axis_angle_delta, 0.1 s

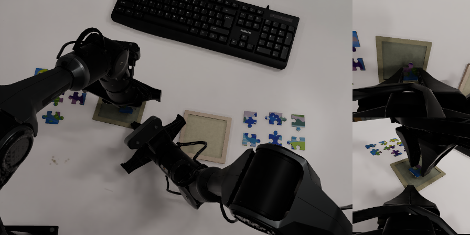R 270 95 14, 62 61 -50, 70 -72 0, 0. L 324 120 31, 2 -1 -100, -11 -99 1, 28. Camera 7 -9 852, 33 2 -94, 3 -100 -1

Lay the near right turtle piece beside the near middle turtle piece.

right position: 0.0 0.0 0.0
left position: -0.3 1.1 0.0; rotation: 0.96 -0.26 0.05 0.3; gripper: 2.6
